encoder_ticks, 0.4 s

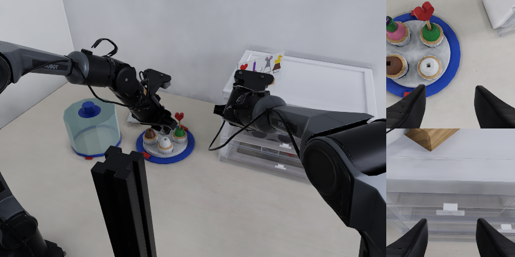R joints 37 108 -78 -57 37 80, 430 -40 192, 76 2 -65, 4 -100 1, 45. L joints -20 92 -56 -1 29 2, 371 183 152, 47 -15 -87, -29 -96 0, 44. Camera -199 -140 657, 72 30 -62, 38 -93 0
2466,3282,1158,1398,2474,2962,45,1817,3100,1407,2035,2378,2068,44

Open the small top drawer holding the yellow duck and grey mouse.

2447,3305,1147,1386,2445,2967,43,1817,3100,1407,2035,2378,2068,45
